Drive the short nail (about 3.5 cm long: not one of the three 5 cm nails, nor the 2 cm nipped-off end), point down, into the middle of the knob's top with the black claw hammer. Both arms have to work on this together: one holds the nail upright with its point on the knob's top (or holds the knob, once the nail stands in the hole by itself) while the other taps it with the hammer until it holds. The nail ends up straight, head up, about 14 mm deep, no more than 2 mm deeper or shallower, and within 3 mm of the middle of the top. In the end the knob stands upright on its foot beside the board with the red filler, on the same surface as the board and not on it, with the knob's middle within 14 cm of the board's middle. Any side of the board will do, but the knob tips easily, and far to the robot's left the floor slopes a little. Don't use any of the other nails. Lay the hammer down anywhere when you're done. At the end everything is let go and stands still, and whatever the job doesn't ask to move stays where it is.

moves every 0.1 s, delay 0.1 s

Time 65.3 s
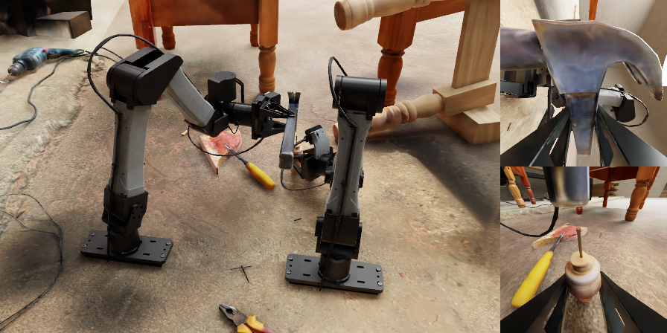C535 R531660494438520576578503563042 L526624475595502469502400502033

L500502501
L500502500
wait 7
L507486497
L513473494
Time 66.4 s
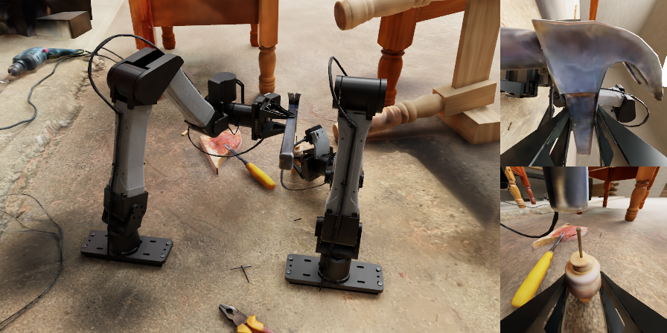C535 R531660494438520576578503563042 L526625475595502470503400503033

L513465495
L510455497503500498490
L504454500505499496490
L501458501506499495490
